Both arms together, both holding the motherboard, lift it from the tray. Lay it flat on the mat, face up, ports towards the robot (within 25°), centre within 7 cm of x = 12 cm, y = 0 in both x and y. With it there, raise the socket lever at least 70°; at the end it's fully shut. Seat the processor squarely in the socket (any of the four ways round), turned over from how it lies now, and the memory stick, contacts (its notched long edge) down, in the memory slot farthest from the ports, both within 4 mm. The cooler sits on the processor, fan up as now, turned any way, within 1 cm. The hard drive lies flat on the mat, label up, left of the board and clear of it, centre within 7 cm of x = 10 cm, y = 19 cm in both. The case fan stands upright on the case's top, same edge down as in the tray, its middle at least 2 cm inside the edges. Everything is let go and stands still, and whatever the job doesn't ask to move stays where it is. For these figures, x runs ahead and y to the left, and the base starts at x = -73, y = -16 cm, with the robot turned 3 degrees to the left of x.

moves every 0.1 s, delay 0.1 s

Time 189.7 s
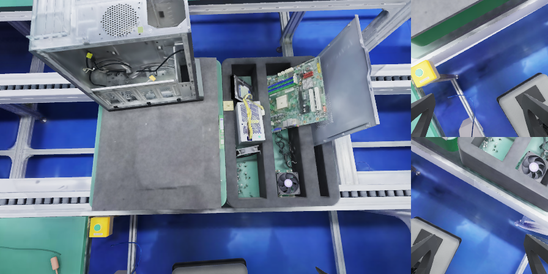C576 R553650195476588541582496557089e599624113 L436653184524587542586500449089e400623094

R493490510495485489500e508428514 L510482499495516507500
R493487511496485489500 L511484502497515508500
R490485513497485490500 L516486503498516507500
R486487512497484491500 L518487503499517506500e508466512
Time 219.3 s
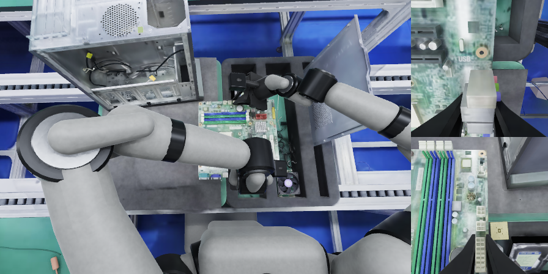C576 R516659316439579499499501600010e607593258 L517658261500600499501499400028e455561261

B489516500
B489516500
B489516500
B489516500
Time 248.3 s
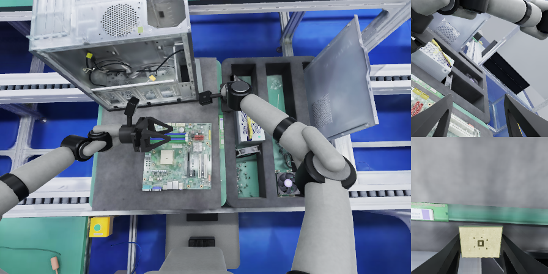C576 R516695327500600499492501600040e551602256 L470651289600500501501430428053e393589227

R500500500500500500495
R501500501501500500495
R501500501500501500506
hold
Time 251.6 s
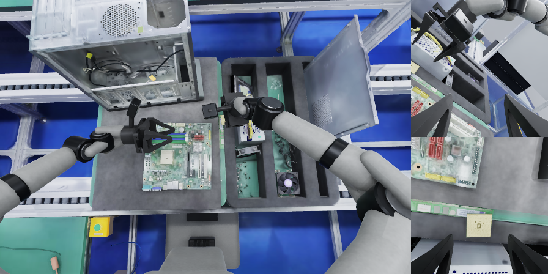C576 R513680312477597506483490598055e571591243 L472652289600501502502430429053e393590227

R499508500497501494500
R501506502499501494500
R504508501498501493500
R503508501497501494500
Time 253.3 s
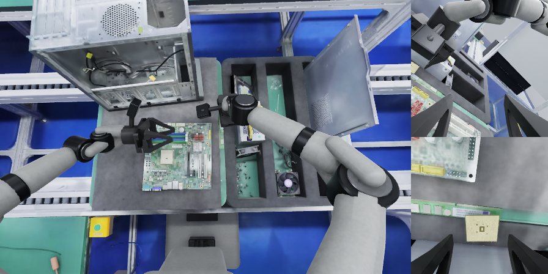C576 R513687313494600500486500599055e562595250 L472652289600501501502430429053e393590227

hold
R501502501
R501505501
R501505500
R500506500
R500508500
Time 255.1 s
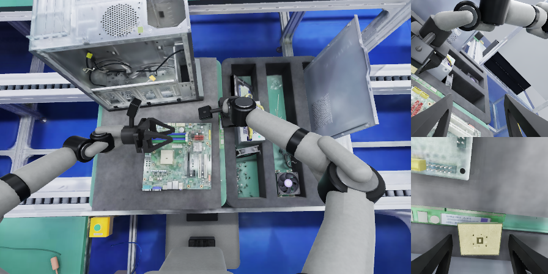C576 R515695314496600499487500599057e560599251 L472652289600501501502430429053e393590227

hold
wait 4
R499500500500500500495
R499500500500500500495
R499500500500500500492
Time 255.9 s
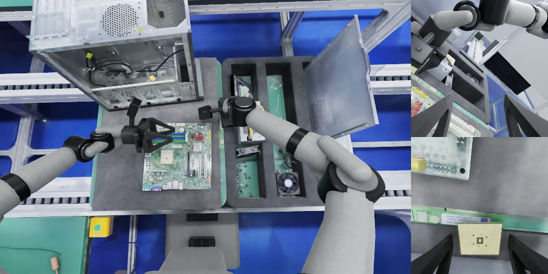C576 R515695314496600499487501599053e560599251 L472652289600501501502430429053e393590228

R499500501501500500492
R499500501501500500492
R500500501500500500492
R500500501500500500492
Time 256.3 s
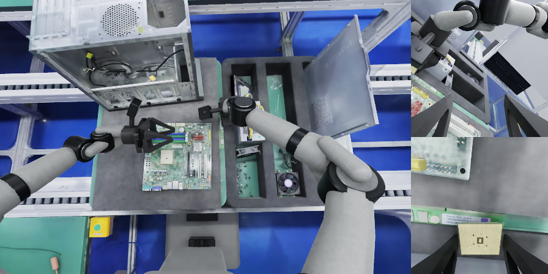C576 R515695314496600499487501599042e560599251 L472652289600501501502430429053e393590228

R499500501501500501492
R500500501501500501492
R499500501500500500495
R499500501501500500495
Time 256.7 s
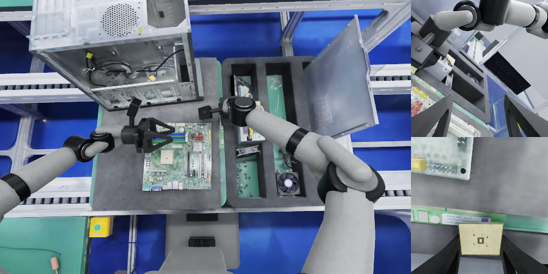C576 R515695314496600499487501599039e560599251 L472652289600501501502430429053e393590228

R500500501501500500506
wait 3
R500492501
R500483501 L501499500
R502474492 L502500500
R502466484
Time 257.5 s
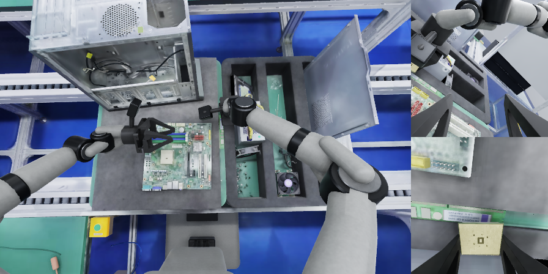C576 R515690313496600500487500599039e562596250 L472652289600501501502430429053e393590228

R503471483
R503472483501500503500 L501500500
R501470480502499507500 L502500500
R501474483502498507500
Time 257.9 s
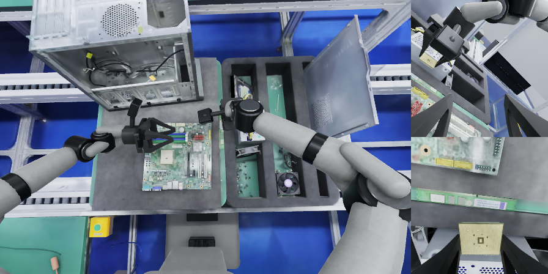C576 R514679305491600500485498599039e568589244 L472652289600501502502430429053e393590228

R500483492504497510500 L502499499
R495488496506495515500 L502499499
R493489497506495517500 L503499499
R494490498506496517500 L503499499
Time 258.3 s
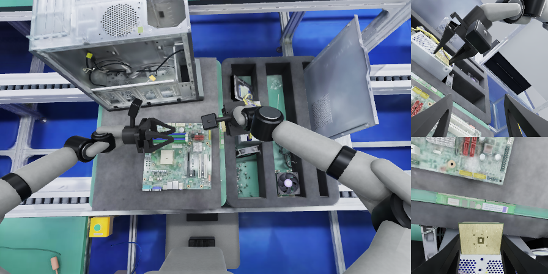C576 R513674302473596506480488597039e576585237 L472653289600502502502429429053e393590228

R493490497506495517500 L504499499
R492489497506495517500 L504499499
R492489498506495517500 L504498499
R492488498506495518500 L503498499
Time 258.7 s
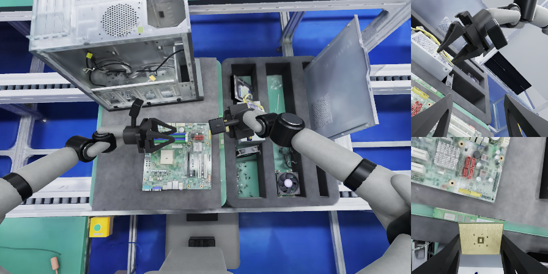C576 R510671301451586511476474594039e581587231 L473653289600502502502429429053e394590228

R493489497506495518500 L503498499
R495490498506495517500 L503498499
R496490499506495516500 L503498500
R496490500506496516500 L503498500
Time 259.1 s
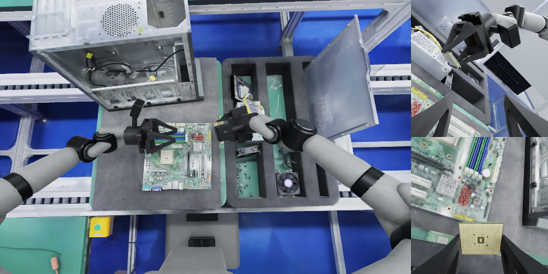C576 R505666299429570512476461589039e584591228 L474653288600502501502429429053e394590228

R495490499506495517500 L503498500
R495490499506495517500 L503498500
R495491499506495517500 L504498500
R493490498506494517500 L504498499
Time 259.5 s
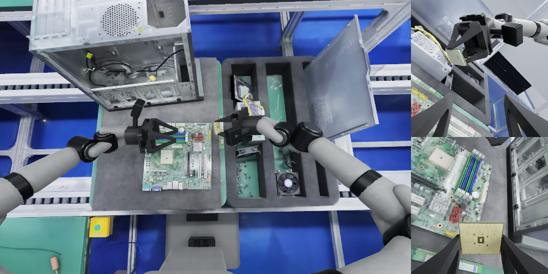C576 R503663297414550511480448583039e585598228 L474653288600502501502429429053e394590228

R492490498506495517500 L504498499
R492489498506495517500e498528503 L503498499
R492489498506494517500e496531504 L503498500
R492491497506494517500 L503498500
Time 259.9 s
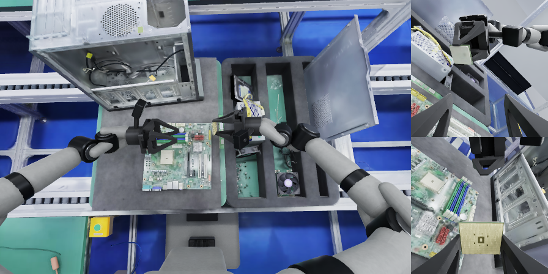C576 R500658297404526507488437577039e584608230 L475653288600502501502429429053e394590228

R491494495506494517500 L503498500500500499500
R491490496506494518500 L503498500
R484489495504496513500 L503498500
R479491494503498508500 L503498500
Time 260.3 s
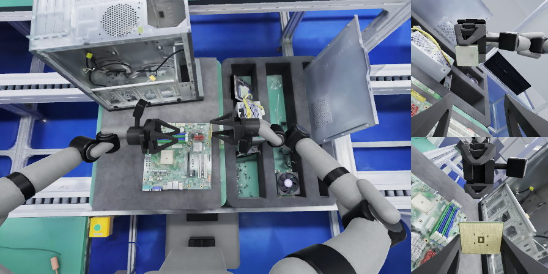C576 R497656295400506500496431572039e580618232 L476653288600501501502429429053e394590229

R480489494503498506500 L503498500
R489491499502499504500 L503498500
R491494500 L502498500
R491494499 L502498500
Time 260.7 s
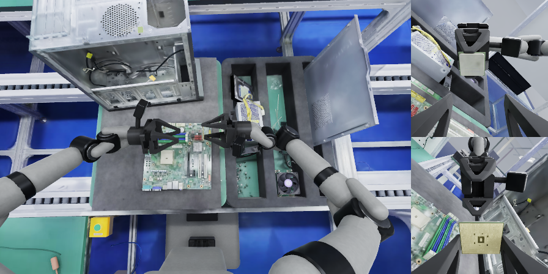C576 R491655292400501499499429570039e579621233 L476653288600501501502429429053e394591229

R489493498 L502498500
R492495498 L502498500
R493496498
R492496497
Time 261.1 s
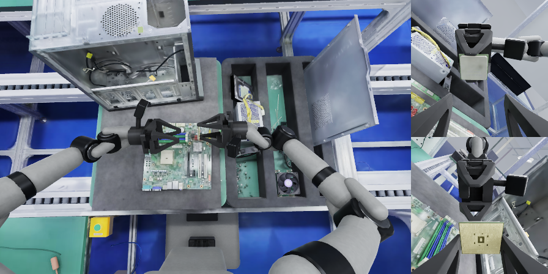C576 R488653292400500499499428570039e579621233 L476653288600501501502429429053e394591229

R492497497
R492497498 L501499499
R495497499
R498497499
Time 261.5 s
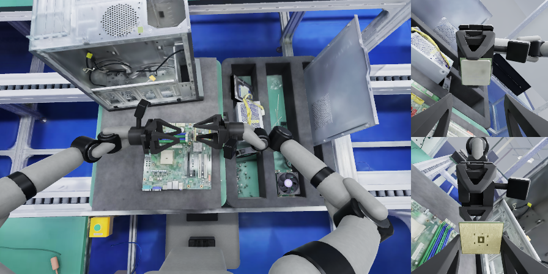C576 R486653291400500499499428570039e579621232 L477652288600501501501429429053e394591229

R498497499
R499498499
R499498500
R499498500
R499498500
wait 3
L506500501
L513500502501500499500
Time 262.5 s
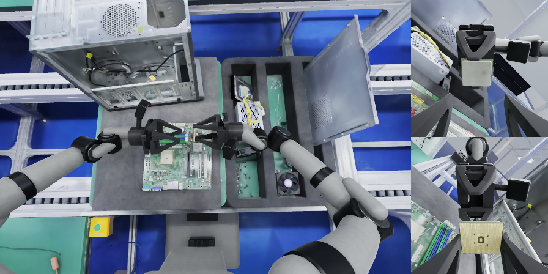C576 R485652291400500499499428570039e579622232 L477653288600501502502429429053e394591229

L517499501
L516499500
L512499501
L507499501
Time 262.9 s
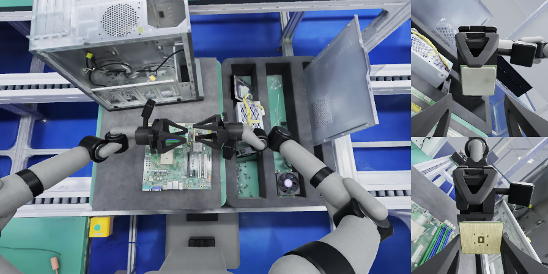C576 R485652291400500499499428570039e579622232 L482653288600501502502430429053e395592231

L507499500
L508498501501500500500
L510498500
L509498500
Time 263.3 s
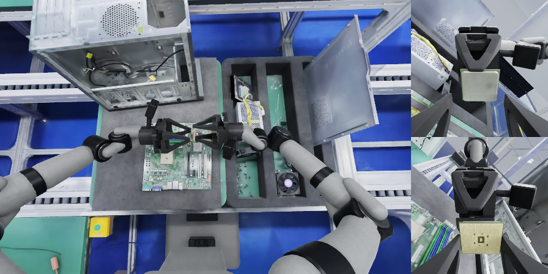C576 R485652291400500499499428570039e579622232 L485653289600501502502430428053e396593232

L507498501
L504498501
L503499500
L502499500
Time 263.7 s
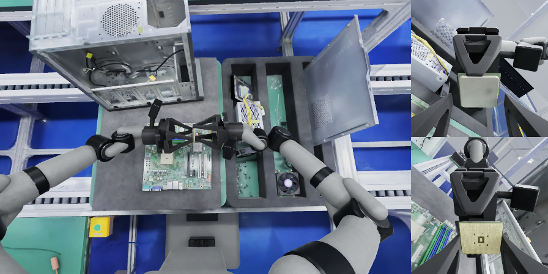C576 R485652291400500499499428570039e579622232 L486653288600501501501430428053e396593232

L502499500
L502498500
L502498500
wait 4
L500499500500500500495
L500499500500500500495
L500499500500500500492
L500500500500500500492
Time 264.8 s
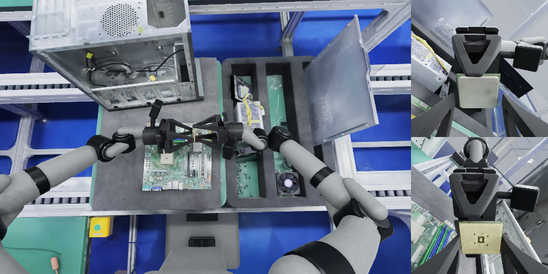C576 R485652291400500499499428570039e579622232 L487653288600501501501430428046e396593233

L499500501500500500492
L499500501500500500492
L500499501501500500492
L500499500501500500495
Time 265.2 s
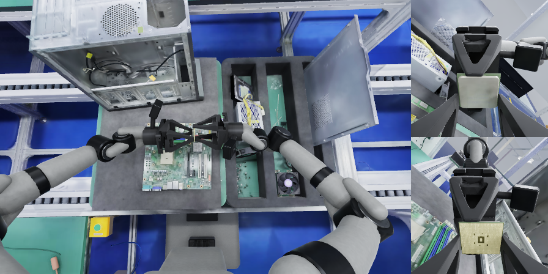C576 R485652291400500499499428570039e579622232 L487653288600501501501430429039e396593233

L500499501500500500495
L500499501500500500506
hold
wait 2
L500499500500500500514
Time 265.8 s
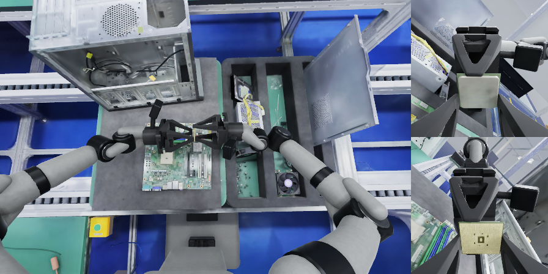C576 R485652291400500499499428570039e579622232 L487653288600500501501430429039e396593233

L500499500500500500506
hold
hold
hold
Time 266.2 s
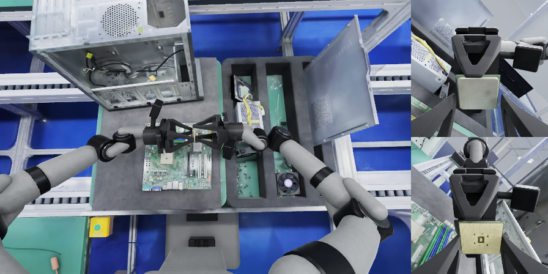C576 R485652291400500499499428570039e579622232 L487653288600500501501430428046e396593233

hold
hold
L500499500
L501499501
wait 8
L500499500500500500495
L500499500500500500495
L500499500500500500492
L500499500500500500492
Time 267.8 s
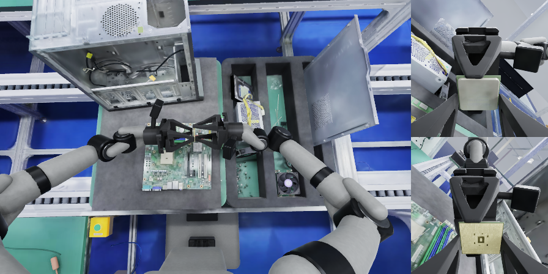C576 R485652291400500499499428570039e579622232 L487653289600500501501430428040e397594233

L500499500500500500492
L500499500500500500495
L500499500500500500495
L500499500500500500506
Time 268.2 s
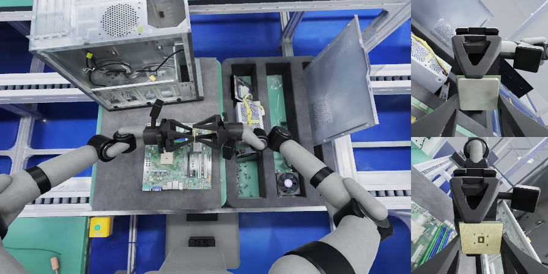C576 R485652291400500499499428570039e579622232 L487653289600500501501430428039e397594233

hold
hold
hold
R500500500500500500517
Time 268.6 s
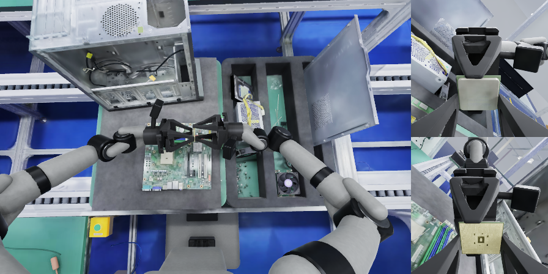C576 R485652291400500499499428570039e579622232 L487653289600500501501430428039e397594233

R500499500500500500517
R500499500500500500512
hold
hold
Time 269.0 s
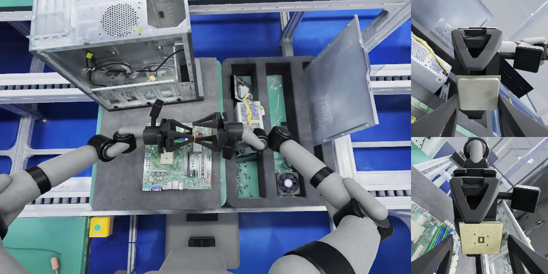C576 R485652291400500499499428570056e579621232 L487653289600500501501430428039e396593233

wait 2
R515500500500500498500 L491500500
R530501501500499497500 L483500500501500501500
R539501502501499496500 L478500500
R529504506502498490495 L480504498503503508500
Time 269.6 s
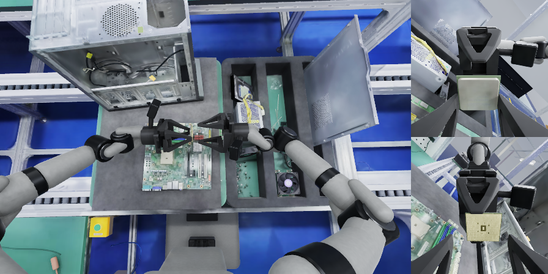C576 R493652290400502497496428570056e581618232 L483652289600500502501431428039e396591232

R516505506503496484495 L484508494506506515500
R509502508504494482492 L488506494507508518500
R508504508504494482492 L487509494506507518500
R510505508504495482492 L487509494507507518500
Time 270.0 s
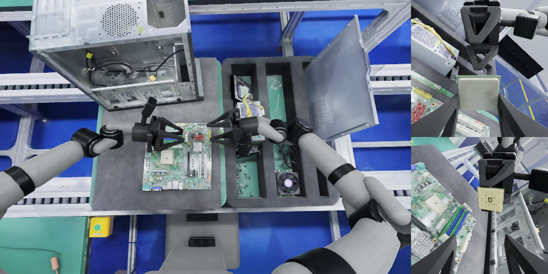C576 R497654292404525489474428565044e582611233 L478654287597522494508439422039e396585230

R509506507504495482492 L487509494507507518500
R509506507504494481492 L488508494507507518500
R509506508503495481492 L489508494506507517500e501487495
R508505508504495482492 L490508492506507517500e501489495
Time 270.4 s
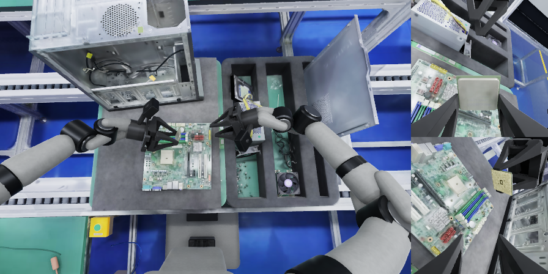C576 R501657294415550483451435558032e581604235 L473658285588546488515449415039e397579228

R507505507504494482492 L490507493507507517500
R508505506504494482492 L488506495507507517500
R508504507504494482492 L488507494507507517500
R508504507504494482492 L490509492506508518500
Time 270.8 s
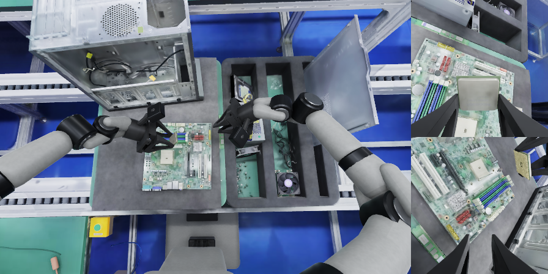C576 R503659295432570480431447549019e579599238 L468661284573567487519462409039e399573227

R507504508503494482492 L491507492506508518500
R508505508503494482494 L491506494507508517500
R508505508504495482495e493495507 L490508493507508517500
R508504507504495482495e493496507 L489508493506508518500
